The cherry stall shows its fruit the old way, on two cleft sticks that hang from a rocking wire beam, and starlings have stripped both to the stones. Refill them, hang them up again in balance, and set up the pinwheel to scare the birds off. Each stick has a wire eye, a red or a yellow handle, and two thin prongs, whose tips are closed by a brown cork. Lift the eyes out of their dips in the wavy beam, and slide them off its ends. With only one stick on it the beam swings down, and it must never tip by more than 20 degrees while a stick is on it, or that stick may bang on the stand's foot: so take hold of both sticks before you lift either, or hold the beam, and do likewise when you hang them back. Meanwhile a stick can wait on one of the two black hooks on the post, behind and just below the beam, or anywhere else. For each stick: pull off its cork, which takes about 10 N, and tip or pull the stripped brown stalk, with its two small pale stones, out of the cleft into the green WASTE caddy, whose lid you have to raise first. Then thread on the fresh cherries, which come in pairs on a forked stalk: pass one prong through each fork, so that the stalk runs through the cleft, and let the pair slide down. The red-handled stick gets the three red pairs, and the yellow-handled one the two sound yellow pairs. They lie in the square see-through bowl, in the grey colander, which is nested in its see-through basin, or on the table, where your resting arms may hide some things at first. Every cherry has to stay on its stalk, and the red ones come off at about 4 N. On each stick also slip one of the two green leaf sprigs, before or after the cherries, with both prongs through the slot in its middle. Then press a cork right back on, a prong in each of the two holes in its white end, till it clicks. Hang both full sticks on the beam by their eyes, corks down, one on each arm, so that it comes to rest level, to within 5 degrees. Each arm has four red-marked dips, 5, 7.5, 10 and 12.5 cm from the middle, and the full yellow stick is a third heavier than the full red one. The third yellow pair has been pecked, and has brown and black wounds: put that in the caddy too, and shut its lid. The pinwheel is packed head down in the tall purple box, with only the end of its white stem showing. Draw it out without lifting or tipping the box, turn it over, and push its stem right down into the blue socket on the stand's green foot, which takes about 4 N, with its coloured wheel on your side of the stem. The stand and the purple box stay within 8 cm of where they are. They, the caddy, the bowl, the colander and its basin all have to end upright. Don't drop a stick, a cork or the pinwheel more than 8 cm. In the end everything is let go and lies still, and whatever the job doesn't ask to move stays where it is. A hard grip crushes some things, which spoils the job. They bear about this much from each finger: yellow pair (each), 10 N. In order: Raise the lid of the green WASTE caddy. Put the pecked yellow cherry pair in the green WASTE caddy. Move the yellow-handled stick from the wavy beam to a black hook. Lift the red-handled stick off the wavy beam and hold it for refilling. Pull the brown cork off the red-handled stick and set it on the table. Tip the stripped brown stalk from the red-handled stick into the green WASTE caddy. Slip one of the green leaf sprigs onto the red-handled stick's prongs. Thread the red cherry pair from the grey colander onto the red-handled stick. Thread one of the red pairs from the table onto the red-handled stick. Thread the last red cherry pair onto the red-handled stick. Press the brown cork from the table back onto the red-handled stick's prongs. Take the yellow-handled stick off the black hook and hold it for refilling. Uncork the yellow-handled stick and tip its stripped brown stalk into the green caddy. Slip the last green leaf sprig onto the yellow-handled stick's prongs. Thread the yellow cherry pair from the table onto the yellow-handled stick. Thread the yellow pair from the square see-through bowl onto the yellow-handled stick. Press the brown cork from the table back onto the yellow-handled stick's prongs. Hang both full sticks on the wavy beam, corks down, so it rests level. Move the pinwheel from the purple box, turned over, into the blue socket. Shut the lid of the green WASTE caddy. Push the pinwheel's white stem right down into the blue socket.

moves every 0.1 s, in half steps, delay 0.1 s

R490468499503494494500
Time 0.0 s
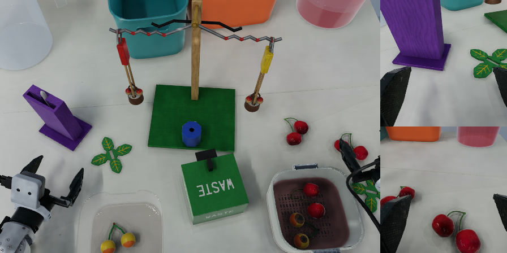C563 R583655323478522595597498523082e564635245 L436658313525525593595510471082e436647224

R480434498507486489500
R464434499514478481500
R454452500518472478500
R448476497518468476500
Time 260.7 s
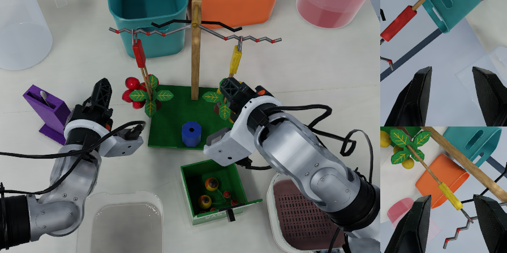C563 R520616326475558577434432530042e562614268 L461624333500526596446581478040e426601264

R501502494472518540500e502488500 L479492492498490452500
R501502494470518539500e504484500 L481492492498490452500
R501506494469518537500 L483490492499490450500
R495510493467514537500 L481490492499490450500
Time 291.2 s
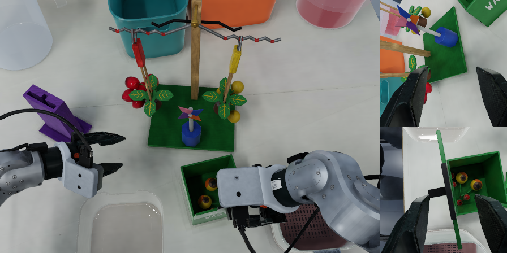C563 R517634284450587501492494600043e569594254 L471641309577552537480574436048e417610252

R496526562
R499530560
R497540550500504498515e484534539
R498546546500504498515e485536533
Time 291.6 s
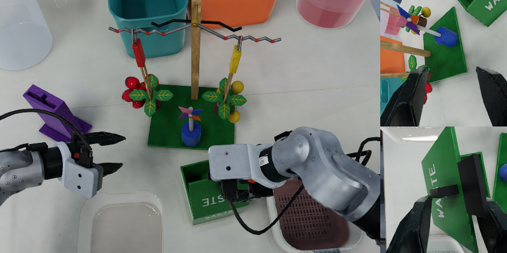C563 R515639293450587501493495600046e566598261 L471641309577552537480574436048e417610252

R497550538504502498528
R495546534506502499520
R498546526502502498517
R497540528502502498508
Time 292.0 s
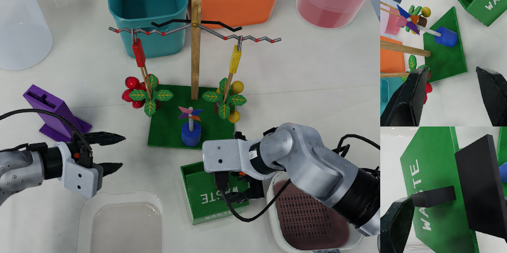C563 R514648298450587501493495600076e564603265 L471641309577552537480574436048e417610252

R499518530
R499504530
R503474528
R506446527504504498500
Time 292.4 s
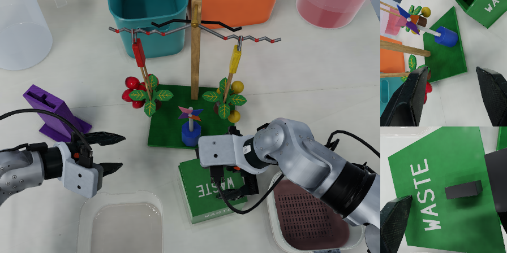C563 R513648302450587502493494600081e563603267 L471641309577552537480574436048e417610252

R531438515501510506500
R551448511501518512500
R558456507501520516500
R546468504501514516500
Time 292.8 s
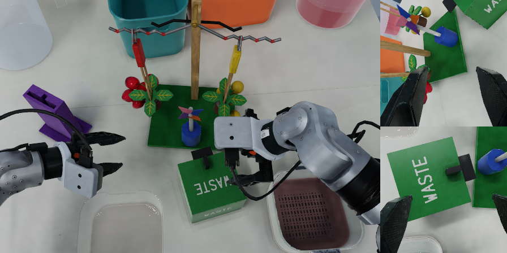C563 R521638304447584508503493600081e565600263 L471641309577552537480574436048e417610252

R540478504501512514500
R536484503501510512500
R528486503501508510500
R524490502501508508500
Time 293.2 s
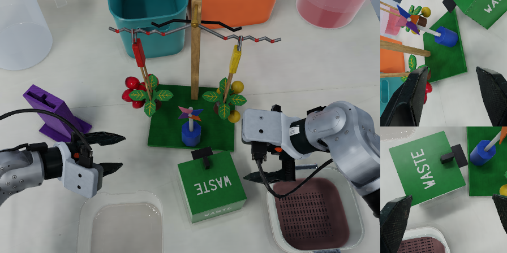C563 R526636304442581511509493599081e568599259 L471641309577552537480574436048e417610252

R520492504501506506500
R520494504501506506500
R518494504501506506500
R520494502499506506500
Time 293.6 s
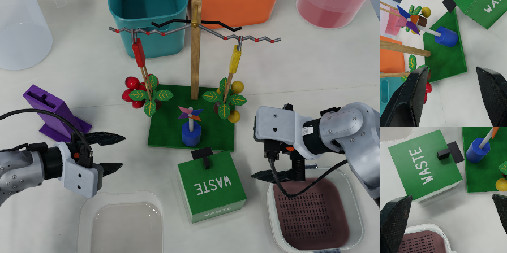C563 R529635304440579513512493599081e569598257 L471641309577552537480574436048e417610252

R518494502499506506500
R514496503
R508498503
R504498502
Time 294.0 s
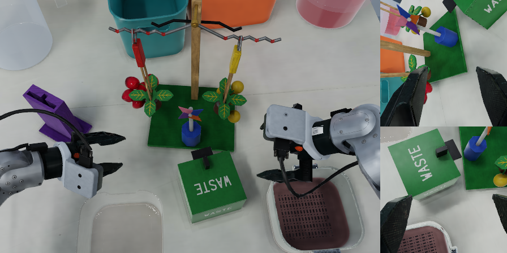C563 R530634305438578514514493599081e569598256 L471641309577552537480574436048e417610252

hold
hold
hold
hold
hold
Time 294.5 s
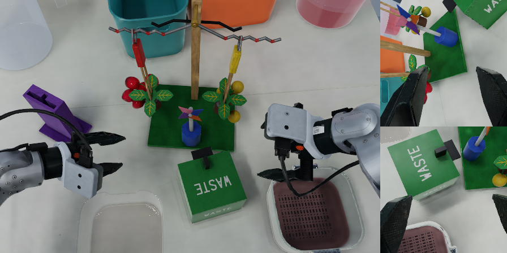C563 R531634305438577514515494599081e569598256 L471641309577552537480574436048e417611252

hold
hold
L512502505491490491500
L523506512481480484500
L533508517474472478496
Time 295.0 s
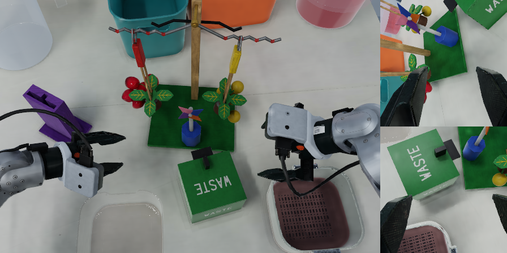C563 R531634305438577514515494599081e569598255 L472641310576551540486573433048e417611252

L537510515472470477500
L535512515470470477495
L533514515470470477500
L533514515470470477500
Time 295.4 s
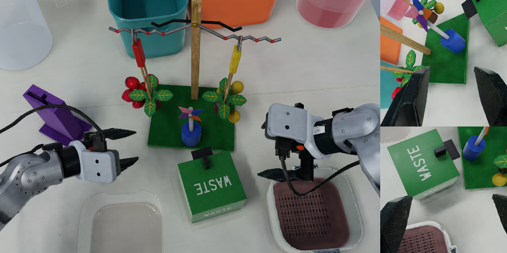C563 R531634305438577514515494599081e569598255 L478642314576547545509561421043e419613254

L533514515472470477500
L535512515472470479494
L535510515472470479494
L535508515472470479494
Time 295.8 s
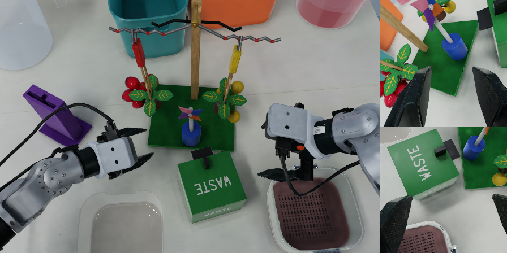C563 R531634305438577514515494599081e569598255 L484645318572546552534542416037e422617257

L535506517474472478500
L535504517474472478500
L533504517474472478500
L521502512483482486500
